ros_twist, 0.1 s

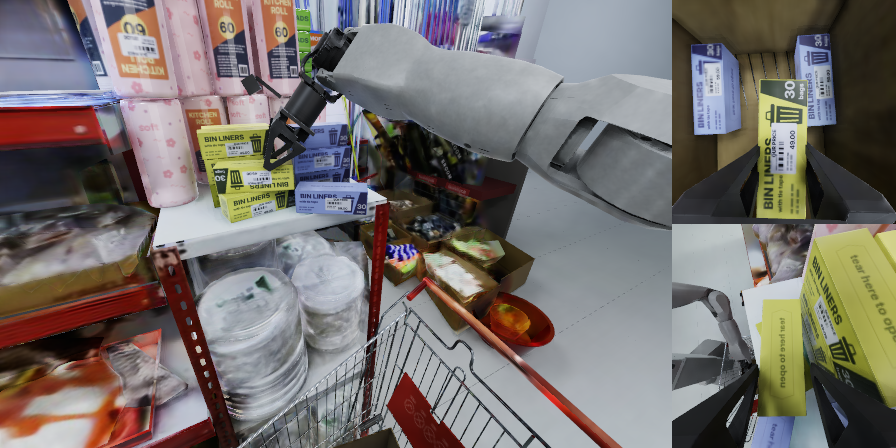R 655 183 102, -13 61 -78, 98 19 -2, 62. L 391 30 -702, 9 -41 -91, -97 -22 0, 44. Base. Camera 148 61 223, 89 0 -45, -1 -100 0

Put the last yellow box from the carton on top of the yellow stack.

right_twist: {linear: {x: 0.006, y: -0.007, z: 0.146}, angular: {x: -0.01, y: 0.04, z: -0.01}}
right_gripper: {position: 0.063}
left_twist: {linear: {x: -0.057, y: -0.017, z: 0.208}, angular: {x: -0.02, y: 0.07, z: -0.03}}
left_gripper: {position: 0.030}
cmd_vel: {linear: {x: 0.000, y: 0.000}, angular: {z: 0.00}}
